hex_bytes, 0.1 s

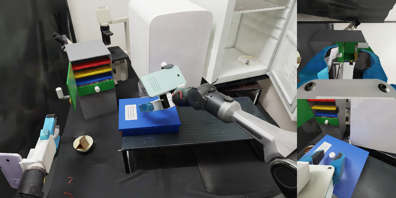R -1 520 634, -45 58 68, 83 0 55, 52. L -335 522 544, -19 0 98, -1 -100 0, 42. Camera 744, 0 61 79, 100 1 0

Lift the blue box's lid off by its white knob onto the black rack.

7FC7FD7FA8008008009C8800800800800800800B00
